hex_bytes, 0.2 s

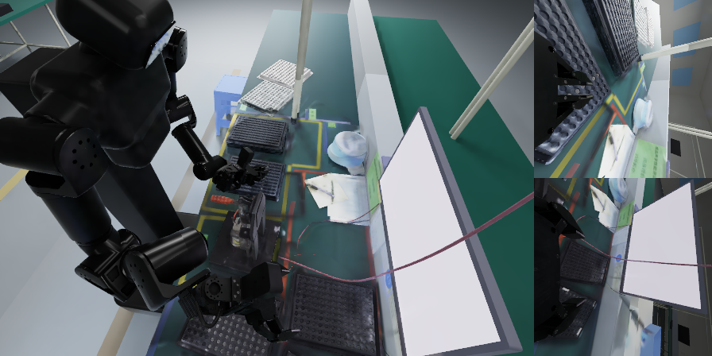R 65 599 139, 82 57 10, 11 2 -99, 107. L -9 867 735, 69 45 57, 64 -1 -77, 18. Camera 913, 0 78 63, 100 -1 0

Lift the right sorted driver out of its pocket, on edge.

8008008008008008000007AE7FD81780792180CD37
